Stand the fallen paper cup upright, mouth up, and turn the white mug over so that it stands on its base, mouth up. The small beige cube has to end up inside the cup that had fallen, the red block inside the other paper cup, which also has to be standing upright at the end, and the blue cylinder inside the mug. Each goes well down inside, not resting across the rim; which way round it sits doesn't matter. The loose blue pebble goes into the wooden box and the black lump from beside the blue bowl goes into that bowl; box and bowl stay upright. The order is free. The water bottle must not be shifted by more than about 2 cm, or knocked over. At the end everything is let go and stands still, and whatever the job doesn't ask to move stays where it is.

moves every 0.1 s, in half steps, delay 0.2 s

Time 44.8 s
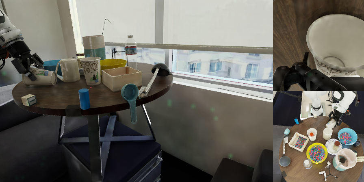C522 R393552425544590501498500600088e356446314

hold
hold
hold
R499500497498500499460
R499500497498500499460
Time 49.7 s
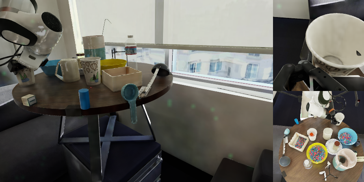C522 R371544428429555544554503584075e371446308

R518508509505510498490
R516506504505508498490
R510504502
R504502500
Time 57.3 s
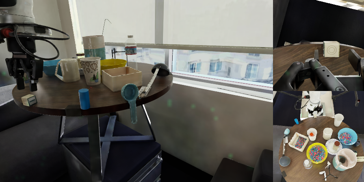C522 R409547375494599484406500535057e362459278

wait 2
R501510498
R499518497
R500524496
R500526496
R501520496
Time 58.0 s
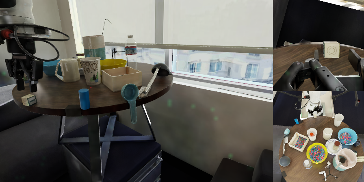C522 R409549374494599484406500535057e362459277

R501518496
R501518496
R501518496
R501516496
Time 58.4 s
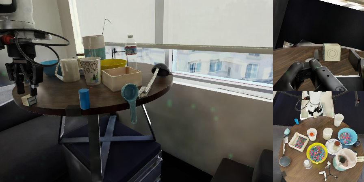C522 R409552374494599485406500535057e363459277

R503510497
R505506498
R505502498
R505502498
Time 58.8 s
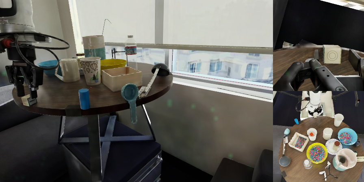C522 R408553374494599485406500535057e363459277

R505502498
R505502498
R505502498
R504502500
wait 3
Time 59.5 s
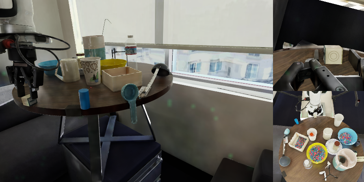C522 R409553374494599484406500535057e362458278

hold
hold
hold
R500496500500502500460
R500496500500502500460
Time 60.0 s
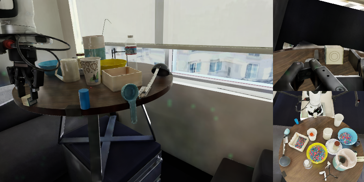C522 R409554374494599484407500536057e362458278

R500496500500502500460
R497498501500500500460
R497498501500500500466
R498498499500500500469
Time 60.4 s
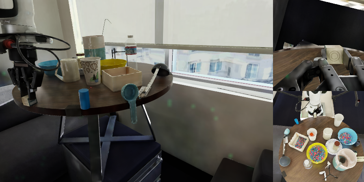C522 R409553374494599484407500536031e362458278

R498500499499502502469
R498500499499502502469
hold
hold
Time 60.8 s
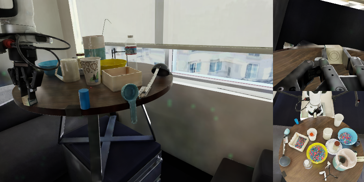C522 R409553374494599484407500536031e362458278

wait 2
R497482501
R495464502
R482436523502500501490
R470414544503500499490
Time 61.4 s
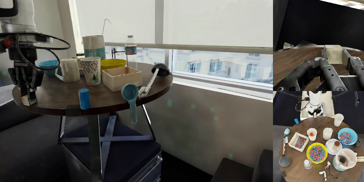C522 R409552374494599484407500537031e362458279

R452404569506500496490
R442400585506500496490
R433408596506502496490
R433414603505502498490
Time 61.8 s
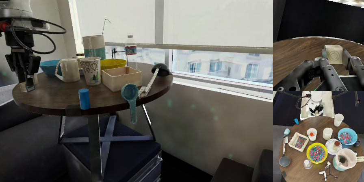C522 R403537384495599489408500538031e362457280

R437428596503502497490
R445440586503502499490
R450450579501502498490
R452454576501502498490
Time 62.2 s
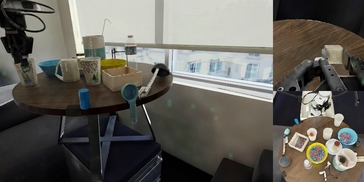C522 R395526398497600494408500539031e364454286

R449458577503502499490
R449458577503502499490
R448464581503504499490
R447470582503504497490
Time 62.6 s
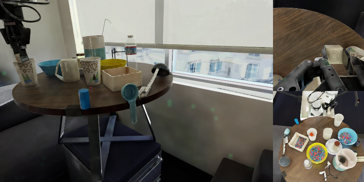C522 R389521408498600496409500540031e365451293

R450476579505502498490
R460484564
R467498554
R472508545504502500490
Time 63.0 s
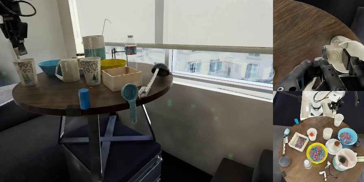C522 R381517419499600497409500542031e366448300

R474514539
R476516534
R478512528
R482510525
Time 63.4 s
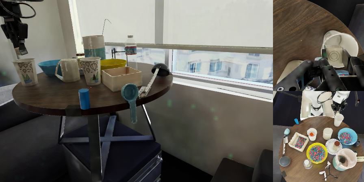C522 R379519423499600498409500542031e367447304

R482508523505500498490
R482506523
R481506521
R483506517
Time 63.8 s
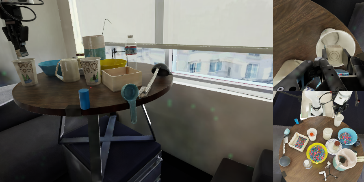C522 R377521426499600499410500543031e367446307

R489504513
R492500510
R493498508
R493498508
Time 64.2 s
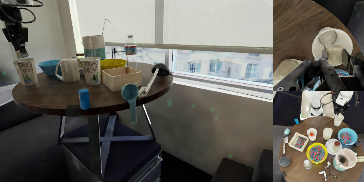C522 R376522427500600499410500543031e367446308

R493498508
R493498506
R497498503
hold
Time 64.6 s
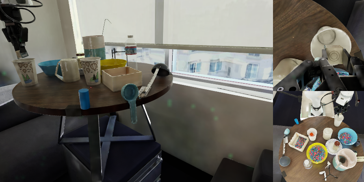C522 R375521428500600500409500542031e367446308

hold
R504500500
R504500500
R504500500
hold
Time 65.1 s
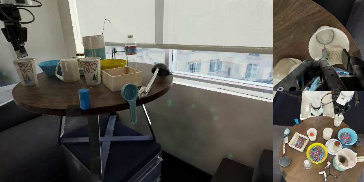C522 R374521428500600500410500543031e367446308

hold
hold
hold
R501522498
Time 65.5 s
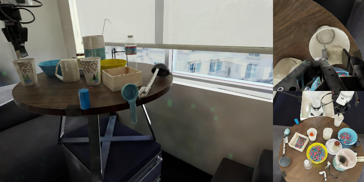C522 R375521428500600500410500543031e367446308

R503546499
R503564497
R502574494
R502572494
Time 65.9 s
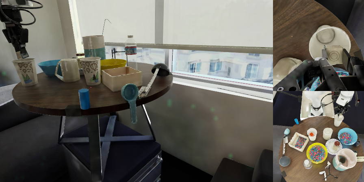C522 R375526429500600500409500543031e367446309

R500564494
R501552492
R501544492
R501528492
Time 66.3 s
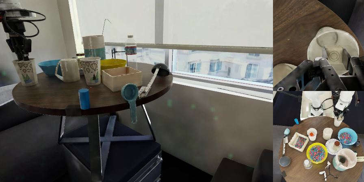C522 R375534429500600500409500543031e368446310

R500518494
R500510494500500500514
R500506494500500500506
R500506494500500500506
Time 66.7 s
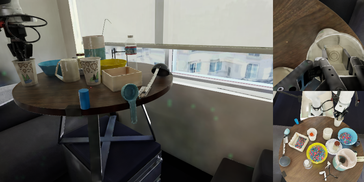C522 R375537429500600500410500543034e368446311

R500506494
R500506494
R500504496
hold
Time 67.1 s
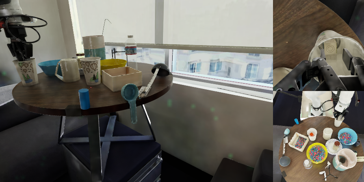C522 R375538428500600500410500543037e368446311

hold
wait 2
R499480497
R499464497
R501438498
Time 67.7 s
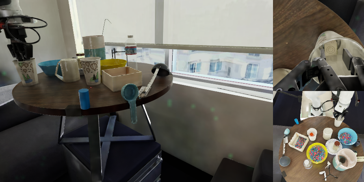C522 R375538428500600500409500543037e367446310

R501414496
R519402501503488499505
R536398507506474496505
R556422511510462495510
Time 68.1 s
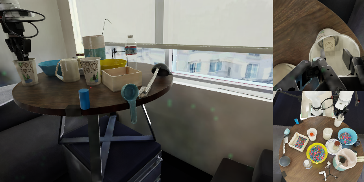C522 R376527429501600503409499540040e367446307

R570444512513454494506
R577470512513450494510
R575484516517448496505
R572498519519446496511
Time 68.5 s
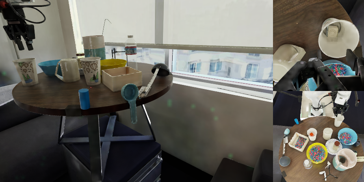C522 R385518431502599512402500520051e368447303

R570508518518446498506
R566514517520446499511
R562516517521446502506
R559518519520444503510
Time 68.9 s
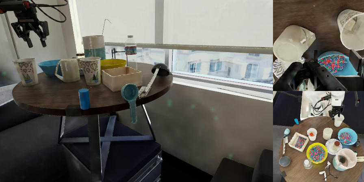C522 R396519434500598522400501495063e371447302

R556520517521444508505
R554522521520444510510
R555526523522446510505
R556530528520448510510
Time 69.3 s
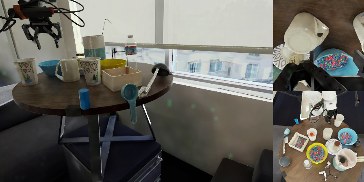C522 R405521436492595529404501472072e375448301

R553532529518452509505
R542528529514460508506
R533524530510468506506
R527520530509474505505
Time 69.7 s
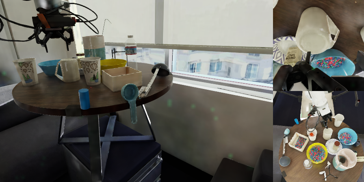C522 R413526437479591535414499449082e381448303

R525518529507478503505
R522516526506482502500
R522512526506484502500
R521510523506486502500
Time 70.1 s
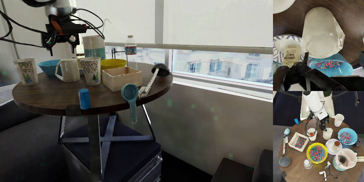C522 R416529438474590535419500442087e383447306

R521510523503486503500
R522510521503486503500
R518508520503490503500
R512504518501492503500
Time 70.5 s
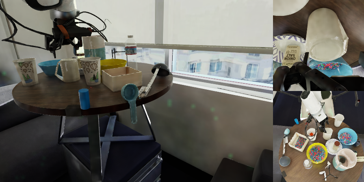C522 R418532439471589536422500437087e385447309

R507498516499494502500
R505496515
R506494513
R506496511
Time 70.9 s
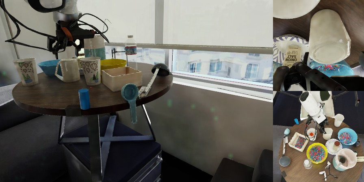C522 R419532440471588536423500437087e385447311

R505498508
R504500506
R502500505
hold
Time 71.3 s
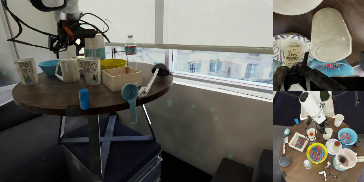C522 R419532441469588535424500435087e385447313

hold
hold
hold
hold
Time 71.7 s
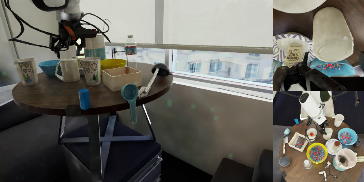C522 R420532441469588535424499435087e385447314

hold
R497500497
R497500497
R497500497
R497500497
R497500497
R497500497
R497500497
R497500497
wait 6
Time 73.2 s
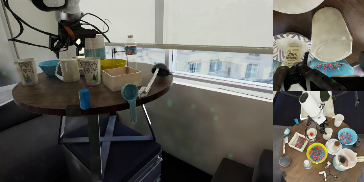C522 R419532441469588535424499435087e385447313

hold
R500518504501506498500
R498532506501508498500
R497542507501512498500
R495538509500512500500
R496534511500510500500
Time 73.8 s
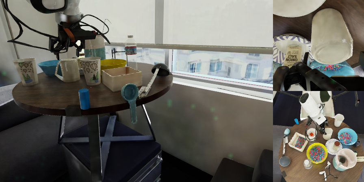C522 R419535441470588536423500436087e385447313

R498528512500508500500
R501524515500506500500
R501526515
R500526517
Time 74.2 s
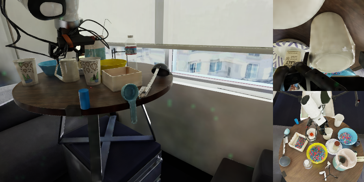C522 R418539441470588537421499438087e385447314

R502528518
R502524516
R505520515
R506514513
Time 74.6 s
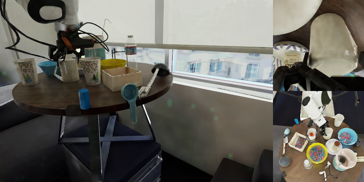C522 R417541441470588537421499439087e385446315

R508510512
R508508512
R508508512
R508508512
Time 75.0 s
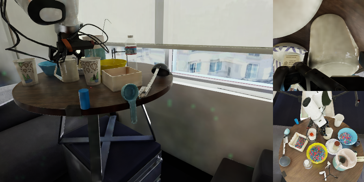C522 R417542441470588537421498439087e385446316

R507508509
R506504507
R504502506
R503498503
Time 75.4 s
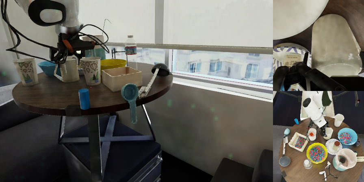C522 R418543442471588537421499439087e385446317

R503496503
R501494503
R500496500
hold
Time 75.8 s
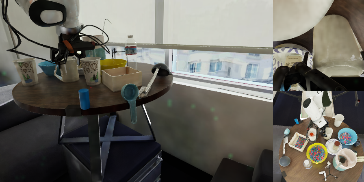C522 R418543443471588538421500439087e385446317

hold
hold
R498500499498500499460
R498500499498500499460
R499500497498500499460
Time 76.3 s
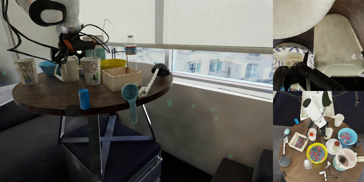C522 R418543443471588538421500439084e385446317

R499500497498500499460
R499500497498500499460
R499500497498500499460
hold
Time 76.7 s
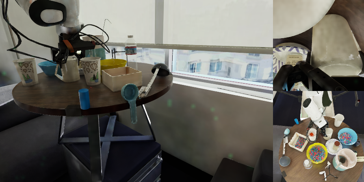C522 R418543443471588538421500439080e385446317

hold
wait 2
R500482496
R501464492494502498490
R502454479485502490490
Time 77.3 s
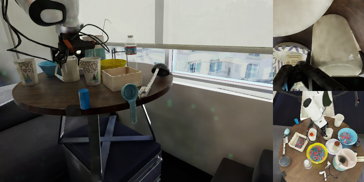C522 R418543443472589536421500439080e385446317

R505448465474502484490
R505454455467504479490
R505462448463504475490
R507474447461504474490
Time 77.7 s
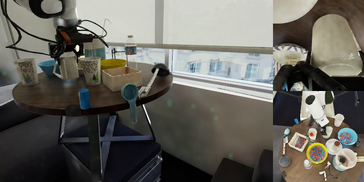C522 R418538439478594525421498439080e383446317

R507480447459504473490
R509486448459506473490
R510490452459506473490
R513496456459506473490
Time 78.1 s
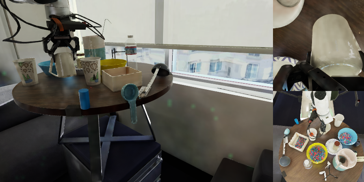C522 R418535429494600500420495440080e381446317

R512498457457506473490
R512502457456506475490
R511502459456504475490
R511504459456504475490
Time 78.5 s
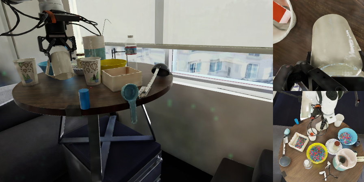C522 R419535420508597477418494444080e379445322

R511504461456506475490
R511506461456506475490
R511506461456506475490
R511510461456506475490
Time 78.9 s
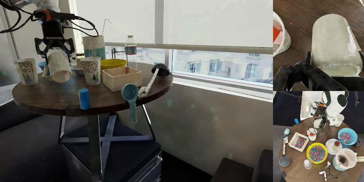C522 R420535413519589458416493447080e378445329

R508512462455506476490
R508514462455506476490
R508518462455506476490
R510524463456506475490
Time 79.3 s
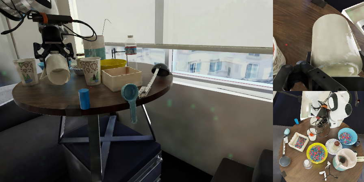C522 R422537406528573438413492452080e377447339

R512528464456506475490
R507522477468504483490
R504526489478502490490
R503526497487502495490
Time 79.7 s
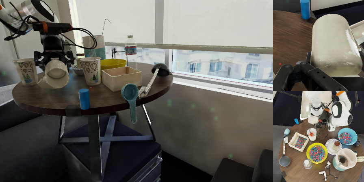C522 R424541399534553422410493456080e376449349

R503524497491502496490
R503522497493502497490
R503518499494502498490
R503518499
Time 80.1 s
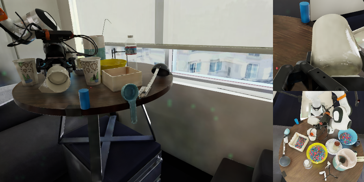C522 R425545398535548419410494457080e376451354

R502518501
R502520501
R501522503
R501522503
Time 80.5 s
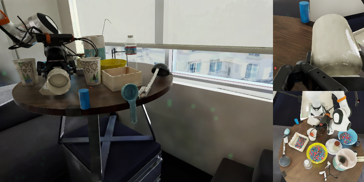C522 R425547398535545418410494457080e375452356

R500520504
R500516504
R500514504
R500512504
